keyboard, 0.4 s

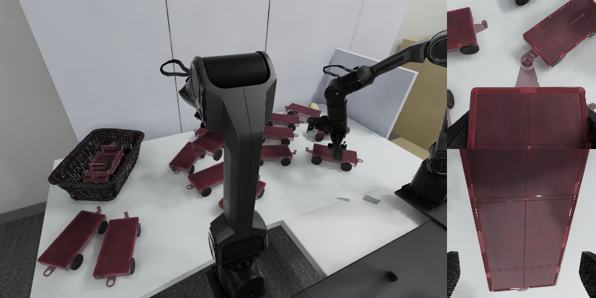R 403 499 699, 28 96 -2, 38 -10 92, 95. L 12 392 633, 33 81 49, 83 0 -56, 73. Camera 569, 0 58 81, 100 0 0

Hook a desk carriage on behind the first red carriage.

R> f26 w3 x1 L> d48 r1 s6 e5 x12
